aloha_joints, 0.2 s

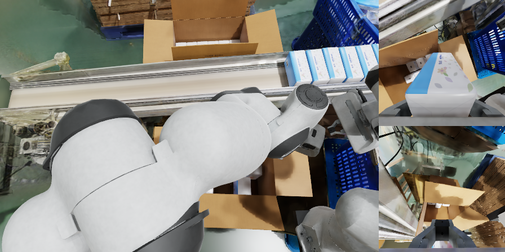R joints -32 14 5 -150 41 127 63, 313 -398 80, -13 67 -73, -99 -16 3, 0. L joints -64 20 2 -123 -9 142 17, 253 -178 150, -9 -2 -100, -45 -89 6, 48. Camera 49 80 906, 35 1 -94, -4 -100 -3
[-1.124, 0.357, 0.035, -2.141, -0.159, 2.473, 0.291, 0.61, -0.556, 0.247, 0.090, -2.621, 0.721, 2.210, 1.108, 0.00]

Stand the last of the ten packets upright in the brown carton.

[-1.102, 0.332, 0.025, -2.205, -0.224, 2.461, 0.284, 0.57, -0.572, 0.298, 0.095, -2.663, 0.866, 2.336, 1.038, 0.00]
